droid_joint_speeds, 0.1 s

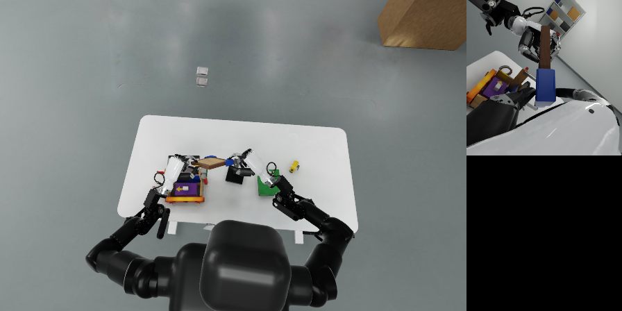R joints 43 -25 22 83 -80 -29 19, 424 22 306, 1 99 -15, 76 9 65, 22, tips -19 118 200, -20 166 220, -32 110 174, -53 115 167, -72 125 156. L joints -12 36 -45 -91 88 39 -19, 418 157 287, 32 -93 -18, 73 12 67, 13, tips 30 117 189, 33 168 199, 39 126 148, 60 131 142, 82 134 135. Camera 37 5 1247, 41 0 -91, 4 -100 1

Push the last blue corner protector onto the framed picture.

[-0.20, 0.26, 0.39, -0.15, -0.44, 0.26, 0.00, 1.00, 0.000, 0.000, 0.000, 0.000, 0.000, 0.000, 0.000, 0.000, 0.000, 0.000, 0.000, 0.000, 0.000, 0.000, 0.000, -0.01, 0.00, 0.01, 0.00, -0.01, -0.02, -0.04, 1.00, 0.000, 0.000, 0.000, 0.000, 0.000, 0.000, 0.000, 0.000, 0.000, 0.000, 0.000, 0.000, 0.000, 0.000, 0.000]
